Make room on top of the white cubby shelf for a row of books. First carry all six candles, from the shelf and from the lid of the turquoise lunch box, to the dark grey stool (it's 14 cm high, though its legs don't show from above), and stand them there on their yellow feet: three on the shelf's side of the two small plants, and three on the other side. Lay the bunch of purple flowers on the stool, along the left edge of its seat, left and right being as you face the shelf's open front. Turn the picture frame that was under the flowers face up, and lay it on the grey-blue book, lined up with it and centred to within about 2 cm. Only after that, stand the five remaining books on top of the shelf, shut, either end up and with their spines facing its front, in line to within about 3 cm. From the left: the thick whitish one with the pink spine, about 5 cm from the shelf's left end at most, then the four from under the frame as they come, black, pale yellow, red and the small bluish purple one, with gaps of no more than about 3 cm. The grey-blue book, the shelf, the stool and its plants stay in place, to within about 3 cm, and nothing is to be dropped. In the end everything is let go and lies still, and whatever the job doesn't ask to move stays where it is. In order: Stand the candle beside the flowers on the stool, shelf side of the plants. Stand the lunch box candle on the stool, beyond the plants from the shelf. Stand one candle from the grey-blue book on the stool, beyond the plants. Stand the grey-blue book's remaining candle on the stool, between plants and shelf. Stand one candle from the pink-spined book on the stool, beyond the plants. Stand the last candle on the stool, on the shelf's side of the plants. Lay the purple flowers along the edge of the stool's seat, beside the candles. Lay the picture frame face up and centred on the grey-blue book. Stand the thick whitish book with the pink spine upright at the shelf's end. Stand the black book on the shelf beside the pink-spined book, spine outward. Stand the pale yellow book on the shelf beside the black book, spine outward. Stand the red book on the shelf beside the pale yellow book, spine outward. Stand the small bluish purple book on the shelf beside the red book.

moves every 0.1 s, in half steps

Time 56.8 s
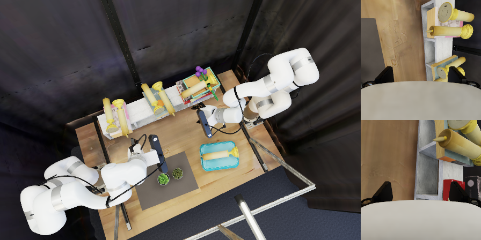C571 R518823367430567526536564432089e646731389 L447770303486587547473451583089e355733245

R500468500500500500477
R500436500500500500477
R497404497499500504484
R497392497
R496398494
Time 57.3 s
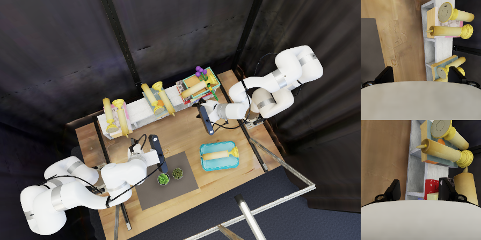C571 R519807368431567527536564433066e654736396 L447770303486587547473451583089e355733245

R496410494
R497450497
R497480497
hold
hold
R498498506501502498500e495496496
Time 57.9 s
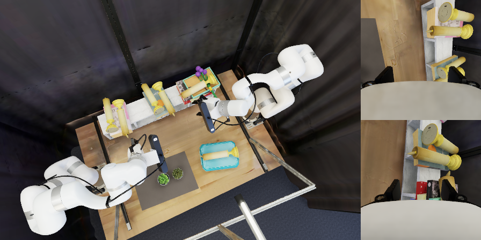C571 R518795368430567527535564432066e656738400 L447770303486587547473451583089e355733245

R490490526503508493500e485488488
R480482552507518483500e471478474
R475474570506526474500e454468463
R477472577503528469500e443466459
R482472581502528462500e431466456
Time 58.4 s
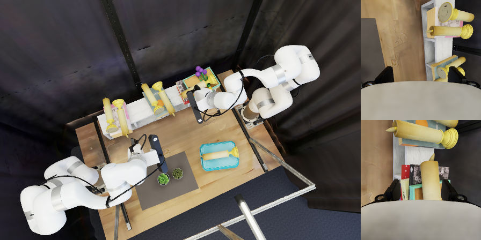C571 R515792382451577540536560429066e647732393 L447770303486587547473451583089e355733245

R492478576496526455500e420468458
R495480562488522453500e410472465
R500484549482518452500e406478472
R500486534474512456500e407486481
R500486522470508461500e411492491
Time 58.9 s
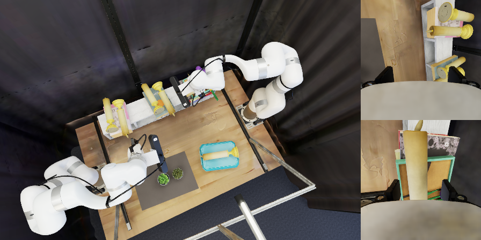C571 R518790397500594533546529416066e624726384 L447770303486587547473451583089e355733245

R499486513472504468500e419498499
R495486507473500475500e432502504
R495488502479500483500e447504503
R494492504488500491500e469502503
R495496502e487502501
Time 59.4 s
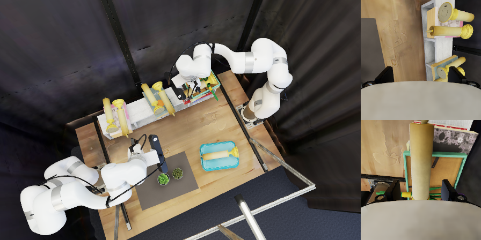C571 R519787398522597512549500413066e609726385 L447770303486587547473451583089e355733245

hold
hold
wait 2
R504526501e504500500
R510576506e515498499
R521590508e517498500
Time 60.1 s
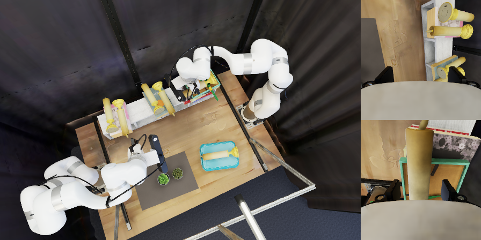C571 R518796399520597512549501413066e610726384 L447770303486587547473451583089e355733245

R522550504e509500499
R508510501
R500498500
hold
hold
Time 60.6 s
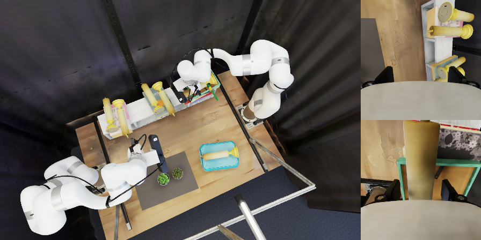C571 R520800400522597512549500413066e611726384 L447770303486587547473451583089e355733245

R500500500500502500460
R500500500500502500460
R500500500500500500460
R500500500500500500461
R500500500500500500461
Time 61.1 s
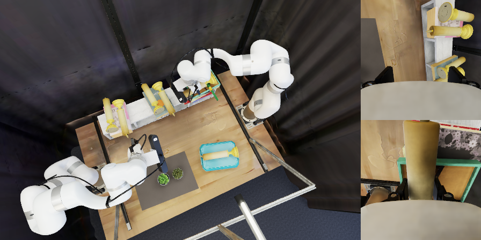C571 R520800400522597512549500413040e611726384 L447770303486587547473451583089e355733245

R500500500500500500461
R498472493498498499490
R498446489496496500490
R484436464486490503490
R479440443476484501490
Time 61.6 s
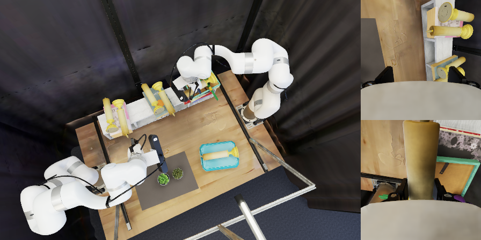C571 R520790394523597505553492416040e610726384 L447770303486587547473451583089e355733245

R475446437474482501490
R477452437476482501490
R477454437476482501490
R478454436474482501490
R479460445478484500490
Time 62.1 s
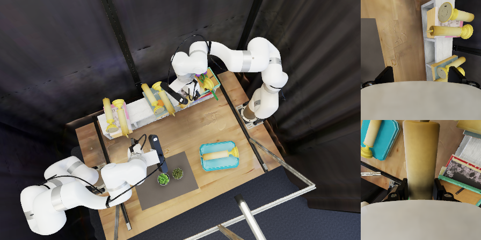C571 R515778376524596485567472431040e602727385 L447770303486587547473451583089e355733245

R482466452482486502490
R489482474491492501490
R495496496
hold
hold
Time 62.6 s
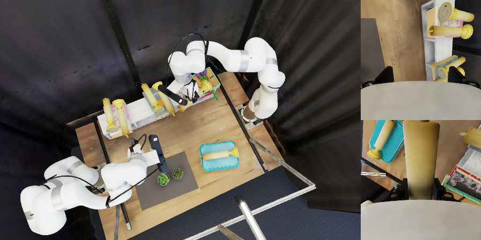C571 R513775372525595480570468436040e599728385 L447770303486587547473451583089e355733245

hold
R498502493496498500490e500500500
R492508476489492502490e494502500
R486518454480484501490e486504499
R482528431471476502490e477506498
R476534413464472503490e473508498
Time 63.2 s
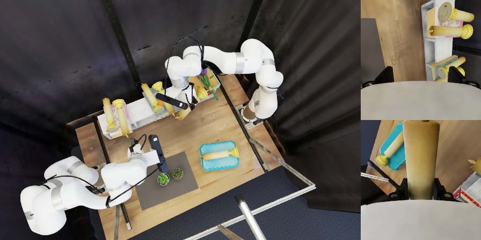C571 R510778362526591469578461451040e596728385 L447770303486587547473451583089e355733245

R474534400459470506490e467510496
R472536388452470507490e464512494
R472534384447470509490e460516493
R470532383446474513490e458518492
R466530384445480515490e459520490
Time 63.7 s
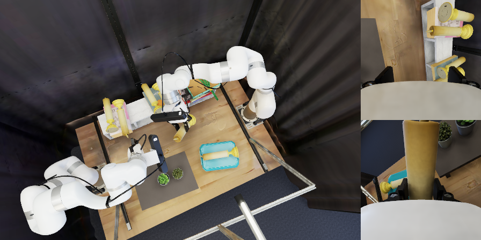C571 R500785327529568433592460500040e586733383 L447770303486587547473451583089e355733245

R466528388445484515490e458522488
R463530396449492517490e458524486
R459530407452498518490e461524485
R461530418455502517490e461526485
R458534430462508515490e465526484
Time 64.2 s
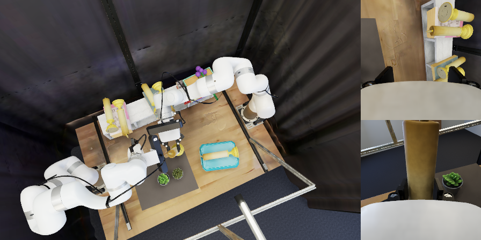C571 R489790301522534408597485518040e575739379 L447770303486587547473451583089e355733245

R460538444469512514490e470524484
R464538454473512513490e472522485
R468538466479512509490e475520488
R473532475484512507490e480518490
R481524482492508505490e488512491
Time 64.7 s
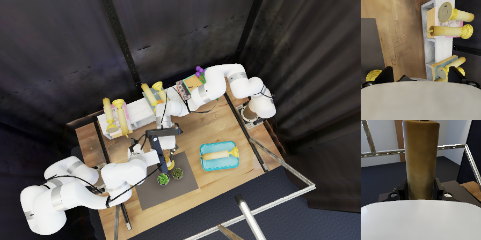C571 R479798291508515401600499508040e569743376 L447770303486587547473451583089e355733245

R491516490497504503490e493508495
R497506497e496502499
R500502500
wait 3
R500500500
R501502496
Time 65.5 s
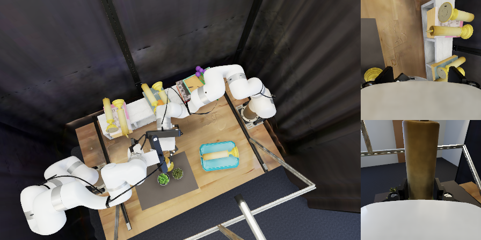C571 R478800290506514401600500507040e569744375 L447770303486587547473451583089e355733245

R502504494
R502504494
R503506493
R503506493
R505506493
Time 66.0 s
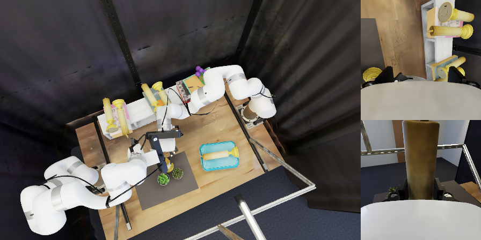C571 R479801289506514401600500506040e568744375 L447770303486587547473451583089e355733245

R505506493
R503506493
R502504494
R501504496
R501506498
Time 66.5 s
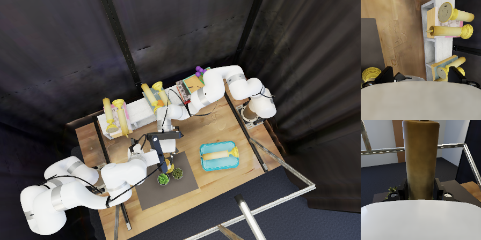C571 R479802288506514401600500506040e568745375 L447770303486587547473451583089e355733245

R503508499
R503508499
R501508498
R501508498
R501506498
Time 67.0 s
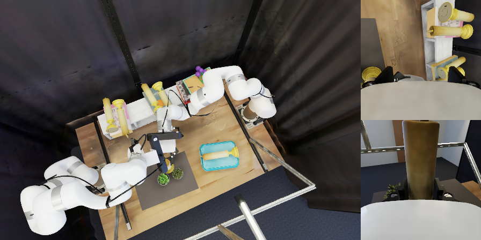C571 R479803288506514401600501506040e568745375 L447770303486587547473451583089e355733245

R500500500
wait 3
R500500500500500500527
R500500500500500500527
R500500500500500500523
R500500500500500500507
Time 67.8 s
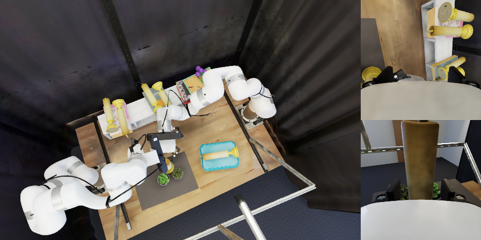C571 R479803288506514401600500507065e568745375 L447770303486587547473451583089e355733245

hold
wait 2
R500482523
R496464548
R489446573
R492440581
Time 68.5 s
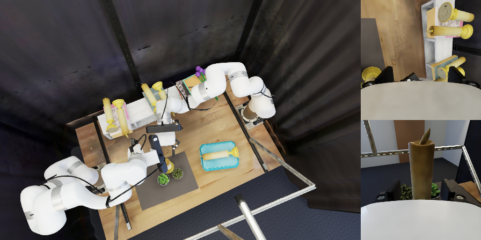C571 R479797296507514401600500507065e570743378 L447770303486587547473451583089e355733245

R491436584
R491438584
R491444574
R491452563
R496474533
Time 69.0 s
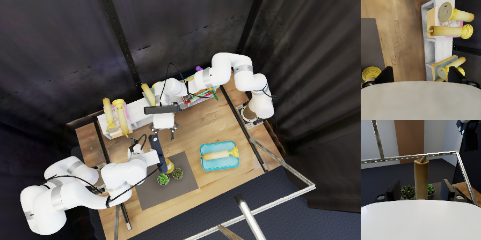C571 R478782316507514401600500507065e574739384 L447770303486587547473451583089e355733245

R496492509
hold
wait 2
R510510491504496501500e500500496
R532532472510486508500e499500487
R561562447518472514500e498502471
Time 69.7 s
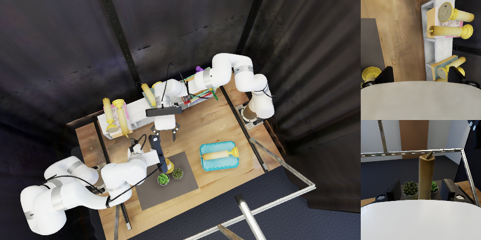C571 R480784315511518402599503511065e575739383 L447770303486587547473451583089e355733245

R592588428527458519500e499504459
R619606426529446524500e502504449
R636612437530436527500e508504441
R643618457532428528500e512504436
R642612478532422529500e519504434
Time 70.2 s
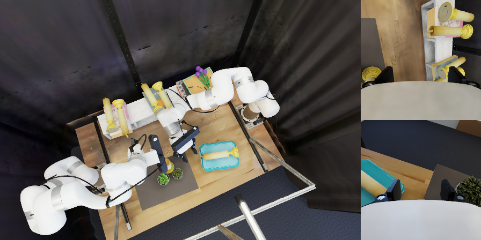C571 R513813299550551430575515565065e576740369 L447770303486587547473451583089e355733245

R632600498528420528500e525504435
R616582515525420523500e530504439
R595566531522424519500e532504444
R572550535519432516500e533502453
R552534533516444513500e530502462
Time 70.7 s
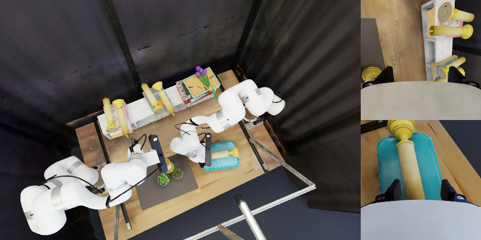C571 R543835305565576496502504600065e584741353 L447770303486587547473451583089e355733245

R534520524510458506500e523502473
R516510515507476503500e513502484
R502504505504492501500e505502493
hold
hold
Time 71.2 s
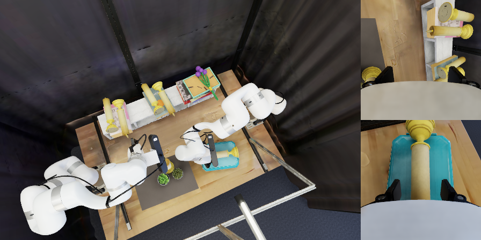C571 R547837308563577509486500599065e587741349 L447770303486587547473451583089e355733245

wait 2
R508526501e503500499
R526570504e504504491
R538578508e504504489
R526542510e502502494
R507508503
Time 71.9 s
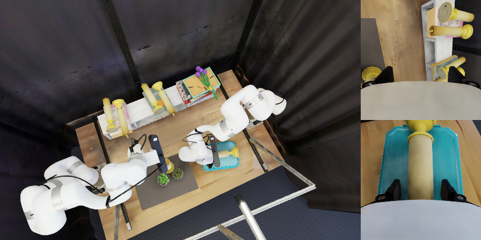C571 R551849308563577509486500599065e587742348 L447770303486587547473451583089e355733245

hold
hold
hold
R500500500499500502460
R500500500499500502460
R502500501500500500460
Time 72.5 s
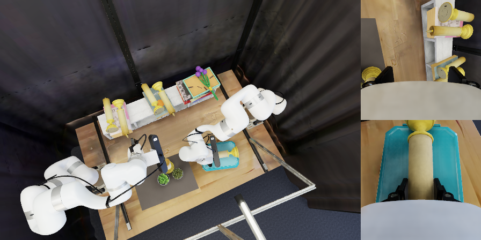C571 R551849308563577509486500599040e588742348 L447770303486587547473451583089e355733245

R500500500500500500461
R500500500500500500461
R500500500500500500461
R495470496497498501490
R492442493494498504490
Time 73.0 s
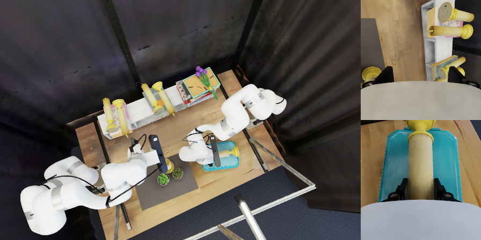C571 R551845308563578509485501599040e588741349 L447770303486587547473451583089e355733245

R473432470485494516490
R463436458479490522490
R461442451476490523490
R461448453476490523490
R462450453476488523490
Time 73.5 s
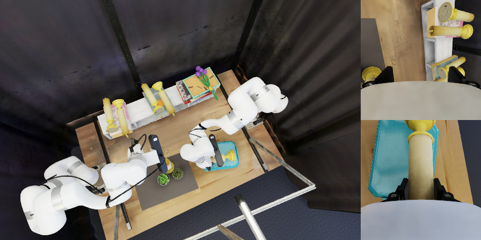C571 R541830297546589497475516596040e594735355 L447770303486587547473451583089e355733245

R463450451478488524490
R463448451478490524490
R463448451476490523490
R462450453476490523490
R464450454476488523490
